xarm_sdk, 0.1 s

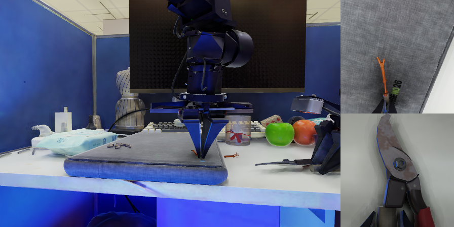R 356 -284 16, 8 59 -81, 99 -13 0, 20. L 333 -63 44, 16 2 -99, 12 -99 0, 4. Camera -35 -12 121, 100 1 -3, 1 -100 0
right.set_servo_cartesian([355.7, -284.0, 15.7, -179.7, -36.2, 82.1])
right.set_gripper_position(190)
left.set_servo_cartesian([332.8, -62.6, 44.4, 180.0, -9.3, 7.1])
left.set_gripper_position(40)

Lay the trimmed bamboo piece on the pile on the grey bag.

right.set_servo_cartesian([355.7, -278.9, 24.4, -177.4, -35.8, 77.6])
right.set_gripper_position(0)
left.set_servo_cartesian([331.9, -60.9, 51.5, 180.5, -9.0, 6.3])
left.set_gripper_position(0)
